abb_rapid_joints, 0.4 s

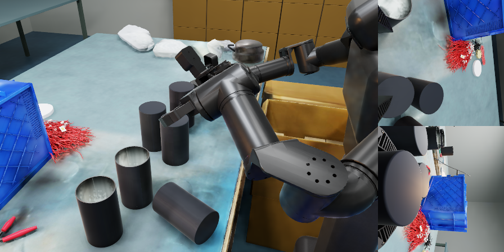R joints -49 -48 60 -86 -60 -6 21, 618 -101 139, 61 79 -6, 79 -61 0, 86. L joints -73 50 -57 -112 121 46 65, 561 124 206, 74 -20 -64, -26 -97 0, 94. Camera 294 863 663, 23 -82 -53, -96 -27 -1
T_ROB_R: MoveAbsJ [-48.6,-48.1,60.3,-86.2,-60.0,-5.6,21.2], vmax, fine, tool0;
T_ROB_R: g_MoveTo 86.0;
T_ROB_L: MoveAbsJ [-73.2,49.6,-56.6,-112.5,121.0,46.0,64.9], vmax, fine, tool0;
T_ROB_L: g_MoveTo 94.0;

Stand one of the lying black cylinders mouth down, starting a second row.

T_ROB_R: MoveAbsJ [-48.6,-47.7,60.2,-86.1,-59.9,-5.7,21.1], vmax, fine, tool0;
T_ROB_R: g_MoveTo 75.0;
T_ROB_L: g_MoveTo 94.4;
